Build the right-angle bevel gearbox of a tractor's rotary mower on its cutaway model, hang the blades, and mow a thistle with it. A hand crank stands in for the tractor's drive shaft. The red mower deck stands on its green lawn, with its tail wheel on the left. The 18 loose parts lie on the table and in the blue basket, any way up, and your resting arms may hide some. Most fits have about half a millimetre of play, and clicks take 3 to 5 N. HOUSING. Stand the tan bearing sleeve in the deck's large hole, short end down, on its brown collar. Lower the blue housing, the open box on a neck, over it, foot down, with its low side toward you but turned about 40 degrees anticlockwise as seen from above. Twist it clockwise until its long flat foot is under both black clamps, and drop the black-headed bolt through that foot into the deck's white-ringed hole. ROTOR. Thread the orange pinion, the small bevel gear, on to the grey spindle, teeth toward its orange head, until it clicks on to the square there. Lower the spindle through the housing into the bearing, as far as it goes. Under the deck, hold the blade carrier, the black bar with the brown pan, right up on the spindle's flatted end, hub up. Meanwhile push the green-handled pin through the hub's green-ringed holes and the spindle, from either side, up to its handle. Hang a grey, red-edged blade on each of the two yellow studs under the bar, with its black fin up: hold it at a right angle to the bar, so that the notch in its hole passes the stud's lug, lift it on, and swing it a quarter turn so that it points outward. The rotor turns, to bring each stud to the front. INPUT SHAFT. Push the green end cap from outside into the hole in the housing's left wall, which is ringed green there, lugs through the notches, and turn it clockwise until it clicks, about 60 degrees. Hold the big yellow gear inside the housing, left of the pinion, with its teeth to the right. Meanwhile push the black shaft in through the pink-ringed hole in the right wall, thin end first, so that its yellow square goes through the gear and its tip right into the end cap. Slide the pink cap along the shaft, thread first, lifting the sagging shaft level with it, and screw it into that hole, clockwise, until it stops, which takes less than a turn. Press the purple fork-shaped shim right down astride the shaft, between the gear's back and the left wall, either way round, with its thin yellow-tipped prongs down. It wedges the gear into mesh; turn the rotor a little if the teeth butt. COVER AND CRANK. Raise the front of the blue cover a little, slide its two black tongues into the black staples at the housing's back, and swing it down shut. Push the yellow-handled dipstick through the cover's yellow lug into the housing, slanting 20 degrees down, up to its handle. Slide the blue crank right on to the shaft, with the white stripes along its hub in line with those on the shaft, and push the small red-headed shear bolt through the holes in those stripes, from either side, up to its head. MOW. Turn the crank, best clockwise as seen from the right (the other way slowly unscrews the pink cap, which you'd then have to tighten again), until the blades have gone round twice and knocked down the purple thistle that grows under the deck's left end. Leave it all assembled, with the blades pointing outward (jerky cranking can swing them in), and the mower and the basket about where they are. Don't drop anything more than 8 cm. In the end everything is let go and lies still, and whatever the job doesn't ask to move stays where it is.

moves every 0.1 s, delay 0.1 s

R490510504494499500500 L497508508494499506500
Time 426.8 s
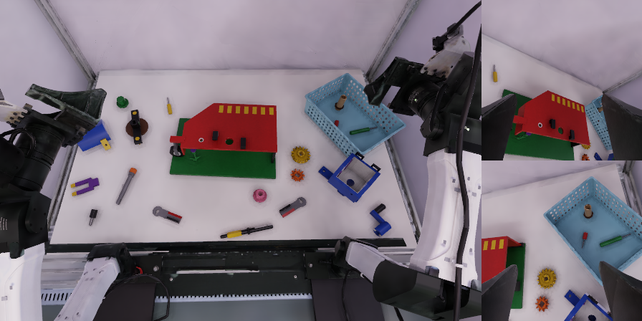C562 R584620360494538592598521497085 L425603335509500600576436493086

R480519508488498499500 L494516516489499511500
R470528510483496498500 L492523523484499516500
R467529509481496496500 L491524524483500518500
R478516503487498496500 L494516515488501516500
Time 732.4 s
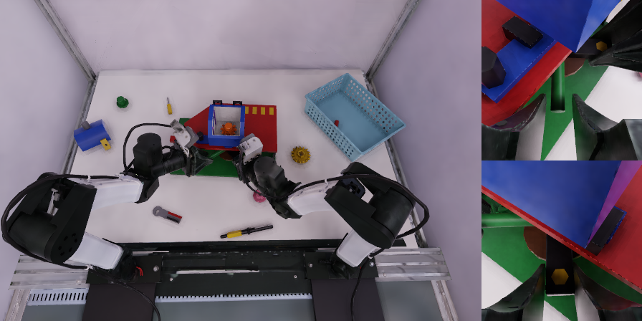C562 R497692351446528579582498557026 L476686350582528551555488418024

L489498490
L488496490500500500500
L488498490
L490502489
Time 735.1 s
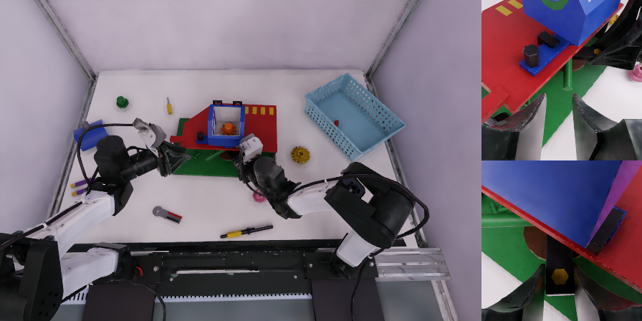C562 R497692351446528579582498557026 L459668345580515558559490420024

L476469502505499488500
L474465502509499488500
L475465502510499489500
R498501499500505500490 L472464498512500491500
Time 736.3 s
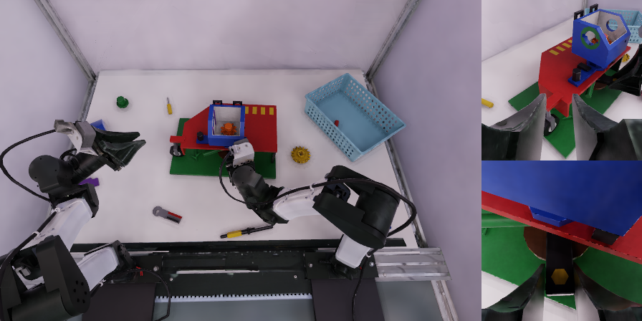C562 R494691350472528592595497530026 L433647342576489564564500424024

R494501499499522500490 L500496497
R493501499499522500490
R493500499499521500490 L499501502498499497500
R493500500500521501490 L498501503497498497500
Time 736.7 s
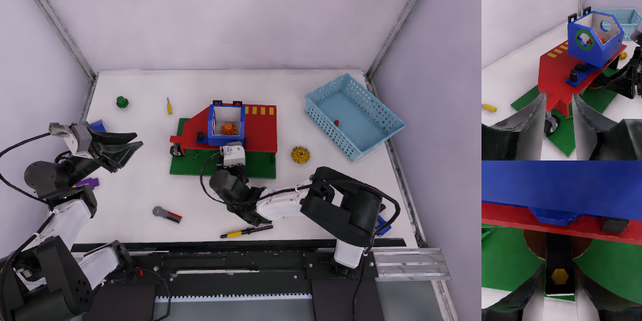C562 R492691349493527596600496509026 L434646341578488561562504422024

R493499500499521501490 L498502503497498497500
R493499501499521501490 L497501503497498497500
R493498501499521501490 L497501503498498497500
R493498501499521501490 L497501503498498498500
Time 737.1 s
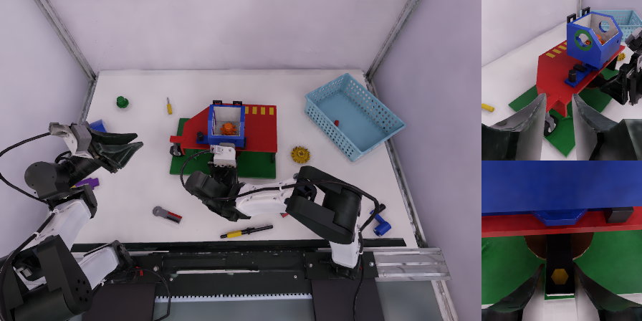C562 R490691349513526596599496488026 L434646341578488562562501422024

R494498501499521502490 L498500503
R496498501499522502490 L499498502
R502498498500516501490
R508499496501510500490
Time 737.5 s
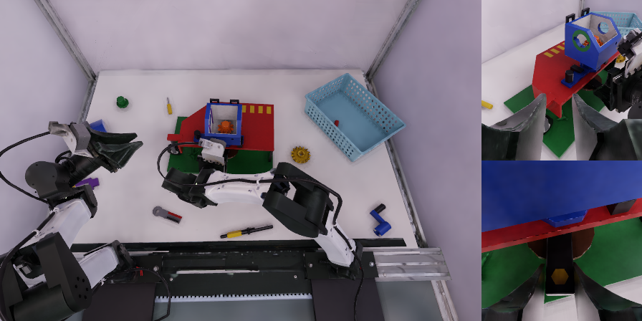C562 R485691351530530591595498469026 L434647341577488563563498423024

R513499494502505498490
R514500494502503495490 L501498499
R514500494501502493490 L501498499
R514500495501501492490 L501498499
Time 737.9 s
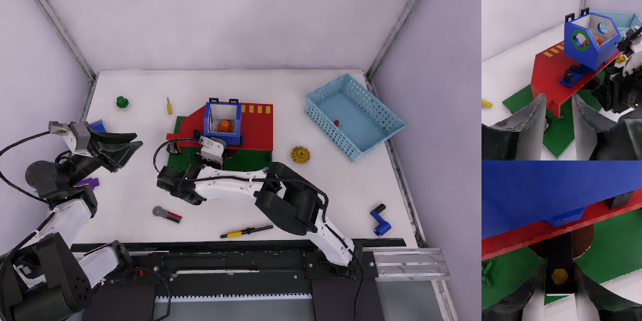C562 R484691351532531590594504466026 L434647341576488563564498423024

R514500495501501492490
R514500495501501492490
R514500495501501492490
R507500496500500495490
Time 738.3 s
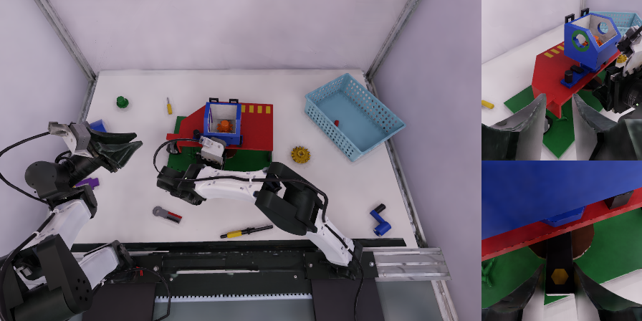C562 R484691351532531590594504466026 L434647341576488563564499423024

R501500497500499498490
R498500498500499500490
R498500498500499500514
R498500497500499500508
R498500498500499500507
R511498498500501493500
R527500502500503487500
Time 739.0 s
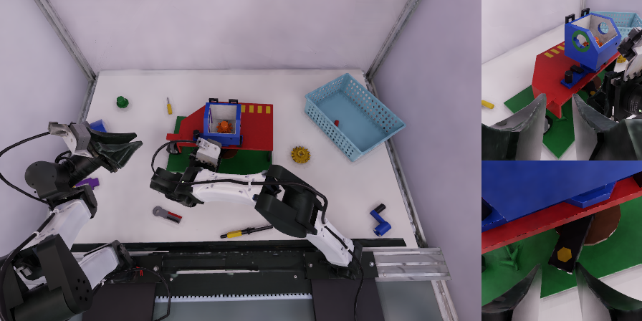C562 R475691349522535591594517470033 L434647341576488563564499423024

R533500504501504484500
R534501503500504483500
R531500499500504484500
R527499494500503485500
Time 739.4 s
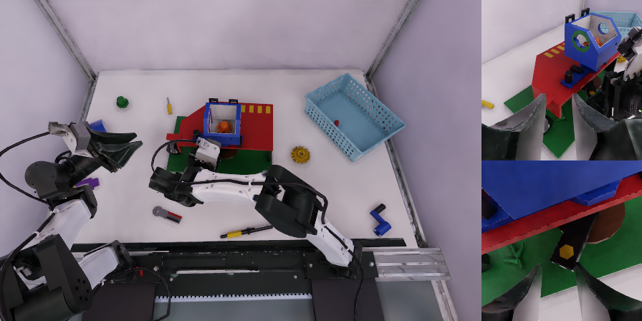C562 R477691350525535590594515468033 L434647341576488563564499423024

R520499489500502487500
R514498487500501489500
R510498486500500490500
R506497485501500491500
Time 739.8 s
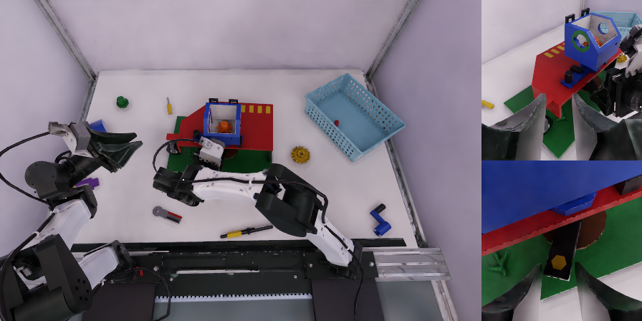C562 R481691349529534589593511466033 L434647341576488563564499423024

R505497488501499491500
R505498491501499491500
R507502494500499491500
R507502496500500491500
